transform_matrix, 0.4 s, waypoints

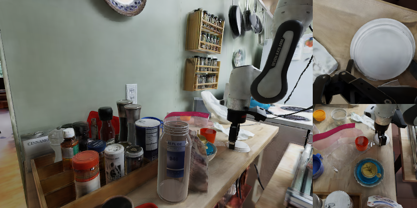R 300 82 4, 0 -1 -100, -26 97 -1, 87. Camera 64 763 315, 73 -65 -20, -67 -75 2
matrix: -0.965 -0.261 -0.003 0.300 -0.261 0.965 -0.009 0.082 0.005 -0.008 -1.000 0.004; gripper: 0.087

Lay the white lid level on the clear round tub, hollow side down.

matrix: -0.965 -0.263 -0.002 0.301 -0.263 0.965 -0.009 0.081 0.004 -0.008 -1.000 0.010; gripper: 0.065
